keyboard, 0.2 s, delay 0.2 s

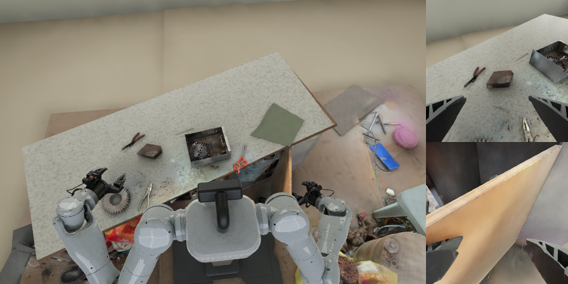R 410 1315 415, -43 63 64, 82 -1 57, 79. L -430 989 384, 22 57 79, 96 4 -29, 79. Camera 1235, -2 88 47, 100 2 0

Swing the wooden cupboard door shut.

R> a59 f3 w30 i1 e2 j1
